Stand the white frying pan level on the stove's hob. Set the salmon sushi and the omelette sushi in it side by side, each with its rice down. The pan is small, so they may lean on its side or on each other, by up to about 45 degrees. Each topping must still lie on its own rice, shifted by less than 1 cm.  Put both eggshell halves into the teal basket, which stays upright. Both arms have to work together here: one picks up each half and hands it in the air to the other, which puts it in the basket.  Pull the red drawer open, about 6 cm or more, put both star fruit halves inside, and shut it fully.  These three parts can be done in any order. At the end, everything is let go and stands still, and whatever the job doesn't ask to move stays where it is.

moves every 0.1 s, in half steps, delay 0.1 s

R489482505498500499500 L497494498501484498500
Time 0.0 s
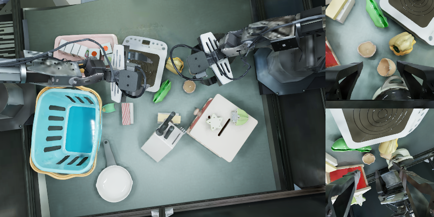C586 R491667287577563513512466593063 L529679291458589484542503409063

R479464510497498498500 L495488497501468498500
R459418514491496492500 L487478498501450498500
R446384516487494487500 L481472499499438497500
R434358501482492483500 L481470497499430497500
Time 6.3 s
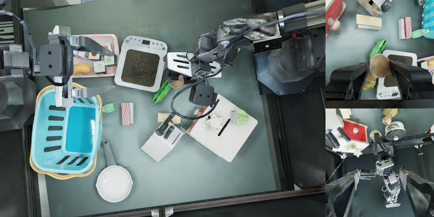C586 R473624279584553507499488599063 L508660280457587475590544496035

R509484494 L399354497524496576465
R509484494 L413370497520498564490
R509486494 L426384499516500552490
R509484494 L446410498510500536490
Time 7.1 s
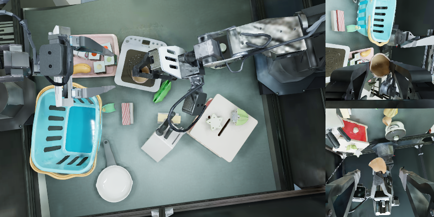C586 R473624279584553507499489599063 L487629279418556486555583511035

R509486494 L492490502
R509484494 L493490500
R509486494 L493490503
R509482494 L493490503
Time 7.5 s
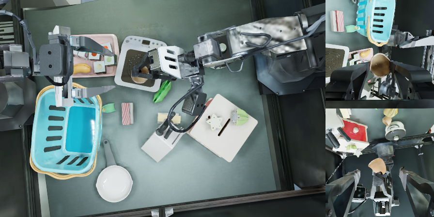C586 R473624279584553507499489599063 L487629278418556486555583511035

R509482494 L493490503
R511484495 L493490503
R509486494 L493490503
R509486494 L493490503
R509484494 L493490503
R509484494 L493490503
R509484494 L493492503
R509486494 L493490503
R509486494 L493490503
R509486494 L493490503
R509486494 L493490503
R509486494 L493492503
R509486494 L493492503
R508486496 L493490503
R509488494 L493490503
R507488493 L493492503
R507488493 L493490503
R506488494 L493492503
R506488494 L493490503
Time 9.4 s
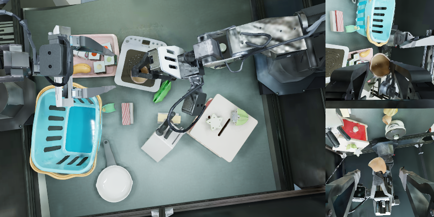C586 R473624279585553507499488599063 L487629278418556486555583511035

R506490494 L493490503
R523496494 L493492503
R541504494 L493492503
R554510491 L493490503
R562514491 L493492503
R559514491 L493492503
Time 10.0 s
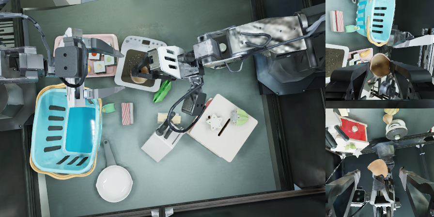C586 R479627279584553507499488599063 L487629278418556486555583511035

R555514494 L495492504
R547510495 L495492504
R541504496 L493492503
R528498495 L493490503
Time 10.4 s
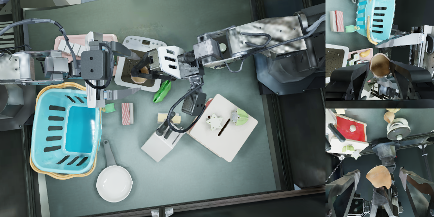C586 R487631279584553507499488599063 L487629278418556486555583511035

R514490493501502496500 L495490504
R509486494499502494460 L493490503
R507486493501502496460 L493490503
R506488494501502496460 L493490503
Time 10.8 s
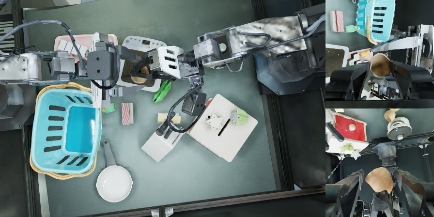C586 R489632279585553507499488599043 L487629278418556486555583511035

R505488496501502496463 L494490501
R504488498501502496463 L493490503
R505490496501500496463 L495490504
R502494501 L493492503
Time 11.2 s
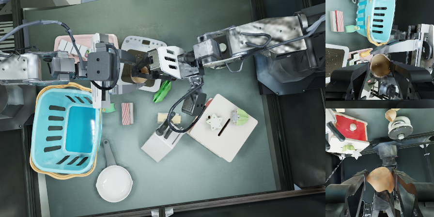C586 R489632278585553506500488599037 L487629278418556486555583511035

R499496502 L493492503
R499498502 L495492504498504503529
R499496502 L495492504499502504529
R500494500 L493492503499502504524
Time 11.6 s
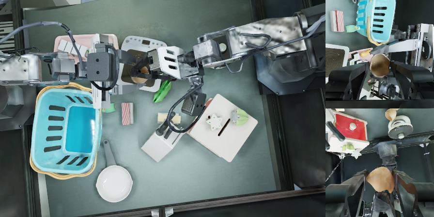C586 R490632278585552506500488599037 L486629278418556486555583511048

R499494502 L496492502499502502506
R498496499 L496494502
R499496502 L496492502
R499496502 L497494501
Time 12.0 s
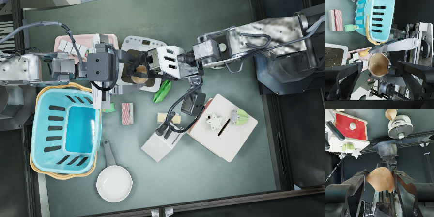C586 R490632278585552506500488599037 L486629279418556487555583511062

L514484504
L532470507
L558456510
R499494502 L575452514
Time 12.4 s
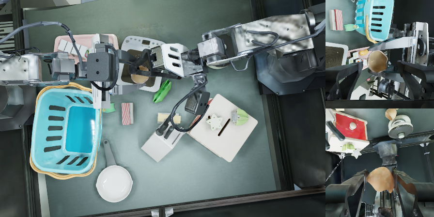C586 R490632278586551506500488599037 L489626279418555487554583511062

L564460512
R498496499 L549476509
R498496499 L528490505
R498496499 L513498502
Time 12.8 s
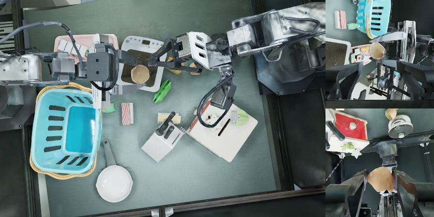C586 R490632278586551506500488599037 L499619281417555487554584510062

R497496501 L506504499
L503504499
L503504499
L503504499
R499496502 L503504499
L503504499
L503504499
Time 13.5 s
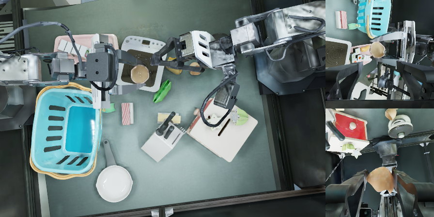C586 R490632278586551506500488599037 L500618281417555487554584510062

L503504499
L503504499
hold
hold
L503504499
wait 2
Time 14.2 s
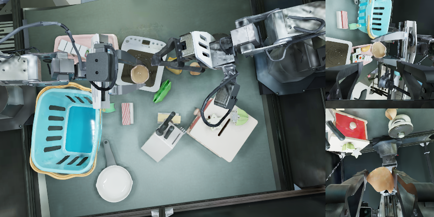C586 R490632278586551506500488599037 L500619281418555487554583510062

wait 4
R483506489499500504490
R470516477499502509490
R439530454498504521490
R415542433497506529490
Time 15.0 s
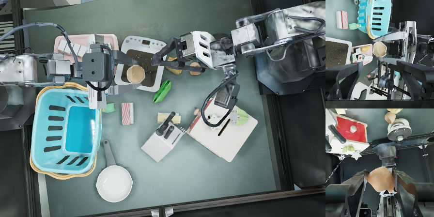C586 R486633277584554507499489599037 L500619281417555487554584510062

R392550413496506541490
R378556409496506548490
R374558408498508554490
R373560412498508554490
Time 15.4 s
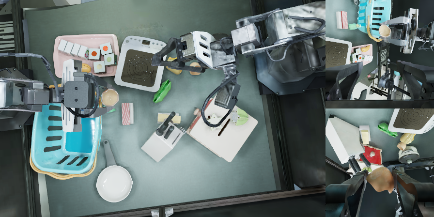C586 R467640264569572503503493600037 L500619281417555487554584510062

R381560420498506549490
R387558424498506547490
R404564435498504539490
R419572445499504533490
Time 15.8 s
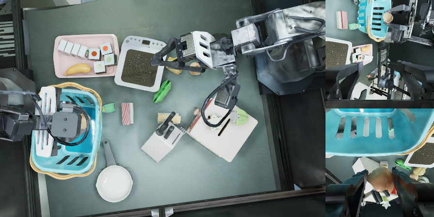C586 R447649250546589499507497600037 L500619281417555487554584510062

R450584467500502522490
R472596481502502516490
R488602492501500510490
R493604496502502508490
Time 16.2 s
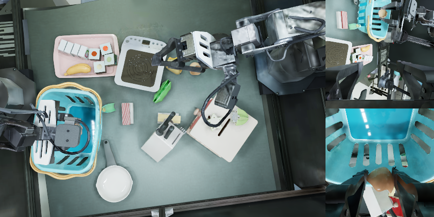C586 R439662245536593497508500600037 L500619281417555487554584510062

R495604497
R496602499
R494590501
R493576500
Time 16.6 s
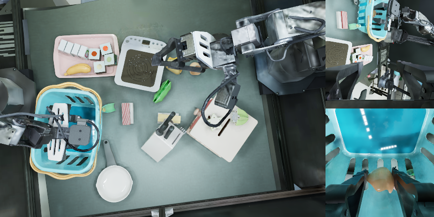C586 R439678244535594496509500600037 L500619281417555487554584510062

R492560502
R492552502
R492534502
R492522502
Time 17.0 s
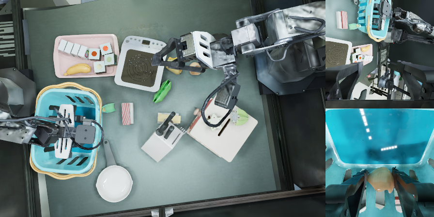C586 R439686244535593496509501600037 L500619281417555487554584510062

R489516502504500505514
R489514502504500505513
R490514501502500504510
R490512501
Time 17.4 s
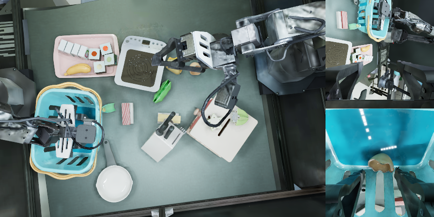C586 R439687244536593497509500600048 L500619281417555487554584510062

R488512499
R487514501504502505500
R490512501504502505500
R490512501504502505500
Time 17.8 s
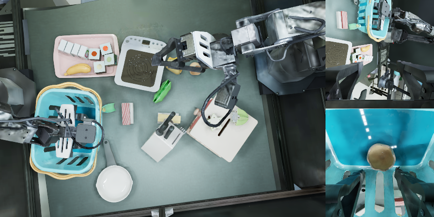C586 R439687244536593497509500600048 L500619281417555487554584510062

R488512499504502505500
R489512498
R491512499
R491512499
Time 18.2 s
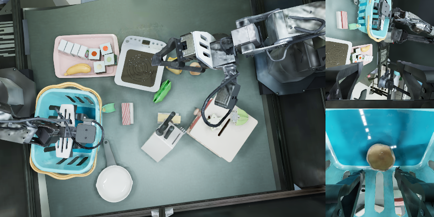C586 R439687244536593497509500600048 L500619281417555487554584510062

R491512499
R491510499
R491510499
R491510499
R491510499
R491510499
R493510500
R493510500
R493508500
R493508500
R493508500
R493508500
R494508498
R493508500
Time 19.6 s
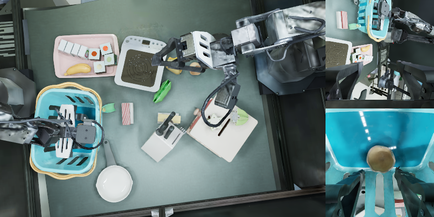C586 R439688244535594497509499600048 L500619281417555487554584510062

R494506501
R496504499
R494506501
R494506501
R497504501
R494484501 L508518506497506493500
R494464501 L519536511495514487500
R498418499 L535568519491530470500
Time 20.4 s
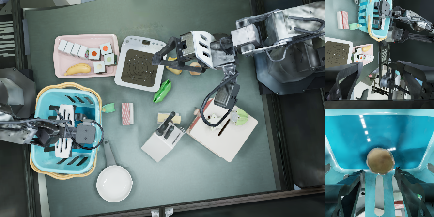C586 R437687245533594498509499600048 L501620282418556488556583507062

R505382496 L548590525487542458500
R519354511493490486514 L555602530486550449500
R532342524486480474514 L555606532486554445500
R550342548481472461508 L556604531486556442500
